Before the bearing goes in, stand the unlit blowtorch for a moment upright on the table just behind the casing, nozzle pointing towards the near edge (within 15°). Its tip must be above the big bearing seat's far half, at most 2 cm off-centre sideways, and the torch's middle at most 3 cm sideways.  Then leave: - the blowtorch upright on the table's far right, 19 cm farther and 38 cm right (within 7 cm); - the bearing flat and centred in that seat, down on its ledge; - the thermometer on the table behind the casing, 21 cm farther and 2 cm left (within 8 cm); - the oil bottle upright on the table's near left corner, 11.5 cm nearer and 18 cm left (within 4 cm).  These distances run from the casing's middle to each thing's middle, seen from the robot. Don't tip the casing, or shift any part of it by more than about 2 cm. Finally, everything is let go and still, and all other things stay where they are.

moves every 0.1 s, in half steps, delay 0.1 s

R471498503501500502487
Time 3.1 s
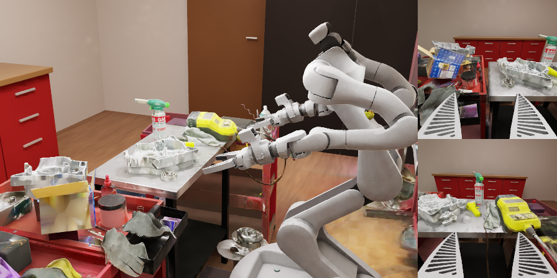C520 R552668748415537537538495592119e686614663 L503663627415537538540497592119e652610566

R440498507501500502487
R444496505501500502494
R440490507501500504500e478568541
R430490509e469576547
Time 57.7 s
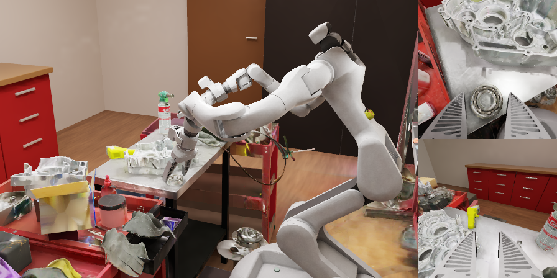C520 R467658757413549501499496600048e607647746 L466694666473590534574497567089e517593567

Le497492503
hold
L494494500
hold
L504502499
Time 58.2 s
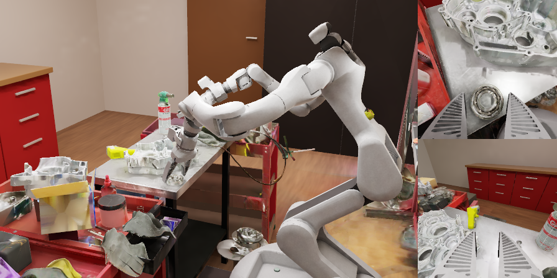C520 R467658757413549501499496600048e607647746 L466694666473590534574497567089e517593567

hold
hold
hold
hold
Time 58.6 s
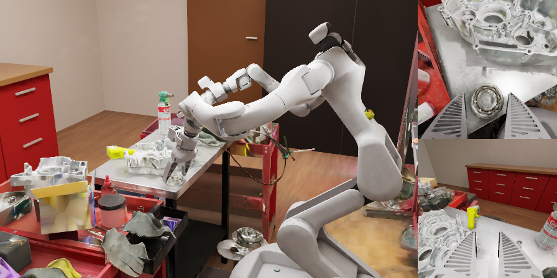C520 R467658757413549501499496600048e607647746 L466694665473590534574497567089e517593567

L500500500500500500460
L500500500500500500460
L501500502500500500460
L500500500500500500460
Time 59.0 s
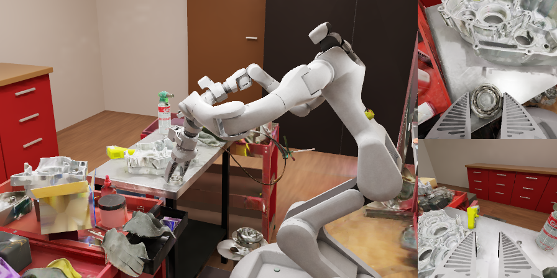C520 R467658757413549501499496600048e607647746 L466694665473590534574497567068e517593567

L500500500500500500460
L500500500500500500460
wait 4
L500470500
L500438500
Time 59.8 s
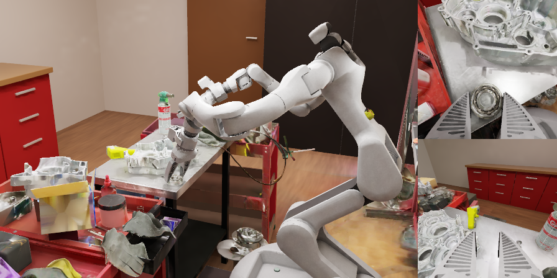C520 R467658757413549501499496600048e607647746 L467693666474591534574496567068e517591567

L493402499
L489386500
L473392518
L458404534500498504490
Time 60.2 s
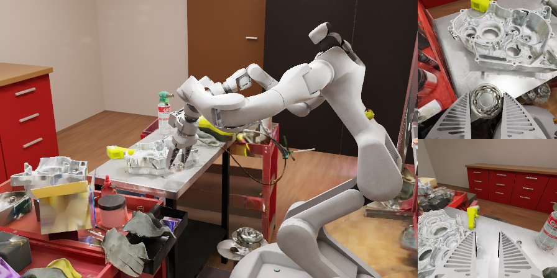C520 R467658757413549501499496600048e607647746 L466674666475591534574496567068e516584568

L452444552499496503490e467458557
L449476561501496502490e466466565
L443480568503494503490
L443484568501494504490
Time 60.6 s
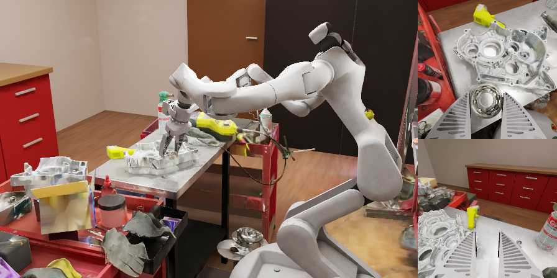C520 R467658757413549501499496600048e607647746 L459669675474591532572496569068e511579577

L451496565501496502490
L451496565501496502490e479472577
L454498564500496500490e483466580
L443482568501494504490
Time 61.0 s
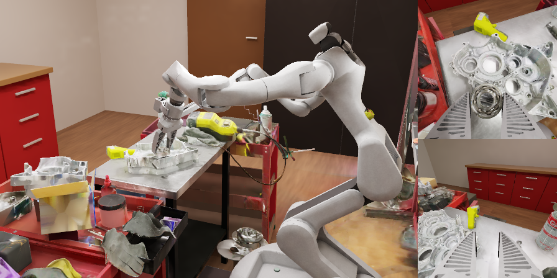C520 R467658757413549501499496600048e607647746 L448670688473591531569496572068e506576593

L446484569501494504490
L455500565
L456502563500496500490
L462504556
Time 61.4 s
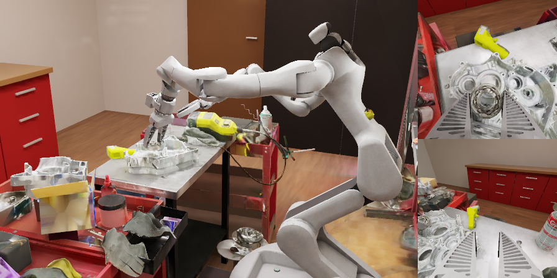C520 R467658757413549501499496600048e607647746 L438669700470590531566496575068e505573609

L476500542
L490514523
L494528511501498502490
L495532504
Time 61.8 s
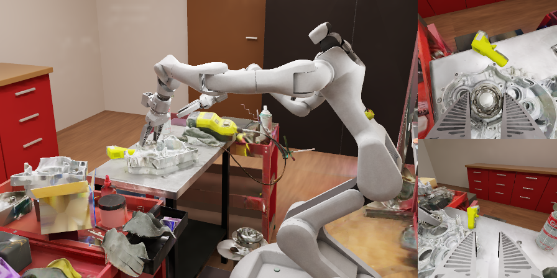C520 R467658757413549501499496600048e607647746 L435671706470590531566496575068e506572620

L496530501e504504516
L496524501e503498518
L493506509
L495504509
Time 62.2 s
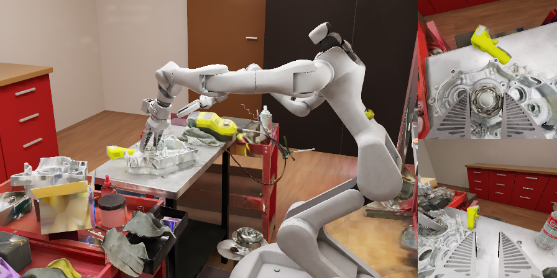C520 R467658757413549501499496600048e607647746 L434677706470590531565496576068e506573622

L494508502
L496510501
L496512501
L496512501
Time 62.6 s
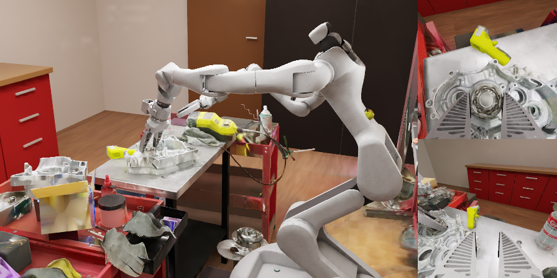C520 R467658757413549501499496600048e607647746 L434678707470590531565496576068e507574623

L498508501
L498504501
hold
hold
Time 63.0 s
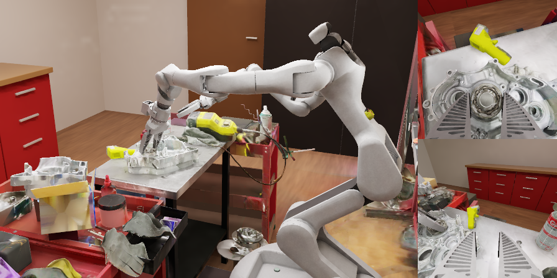C520 R467658757413549501499496600048e607647746 L434679707470590531565496576068e507574623

hold
L496504500
L494506500
L496508501
L498510501
L500510500
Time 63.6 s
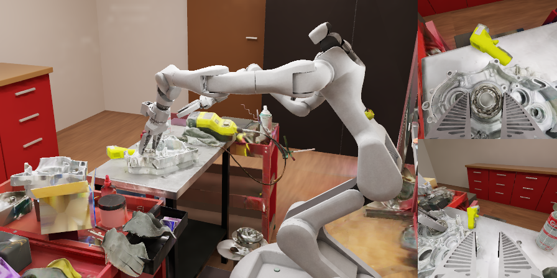C520 R467658757413549501499496600048e607647746 L433681707469590531565496576068e507575624

L500510500
L500510500
L500510500
L499506498
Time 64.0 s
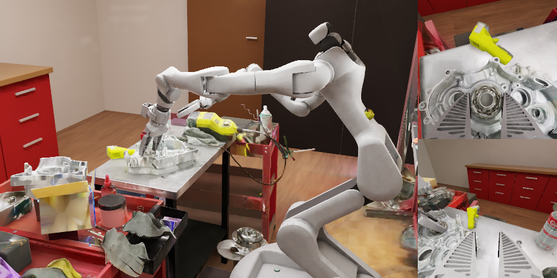C520 R467658757413549501499496600048e607647746 L433683707469590531565496576068e507576625

hold
hold
hold
L498500501498500501514
L500500500500500500513
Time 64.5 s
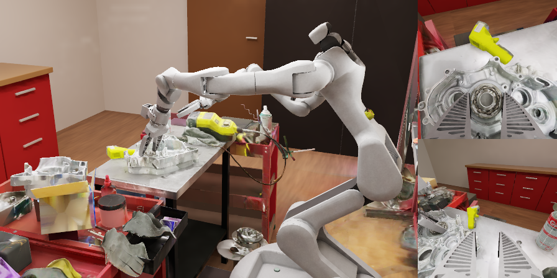C520 R467658757413549501499496600048e607647746 L433683707469590530565497576068e507576625

L500500500500500500512
hold
hold
hold
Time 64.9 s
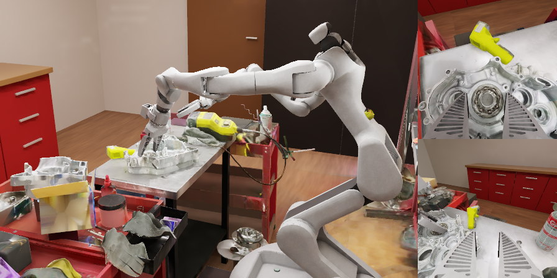C520 R467658757413549501499496600048e607647746 L433683707469590530565497576079e507575625

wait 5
L502470499
L502442499
L488438475501494502500
L477452449501488504500
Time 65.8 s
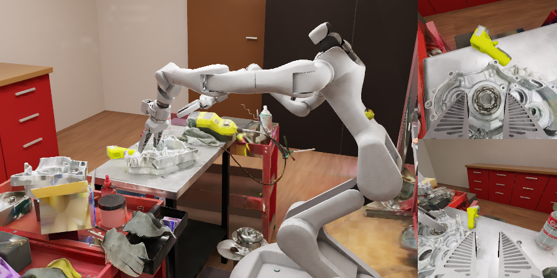C520 R467658757413549501499496600048e607647746 L433675706469590530564497577079e507573621

L476470445503488503500
L475486443504486505500
L473498433505484507500
L473504429504484505500
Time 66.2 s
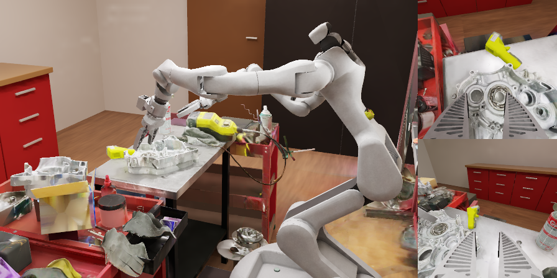C520 R467658757413549501499496600048e607647746 L428671695463588529557497582079e505573609

L473504427504484505500
L473504427504482505500e503526432
L473504427502482506500e507526437
L476512424502484506500
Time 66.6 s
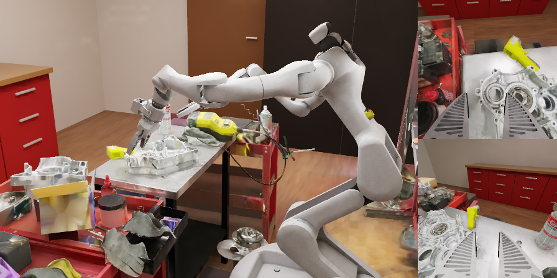C520 R467658757413549501499496600048e607647746 L423671681456586527547497588079e505577596

L474508424503484507500
L472506425503482507500
L473508427502482506500
L473508427502484506500
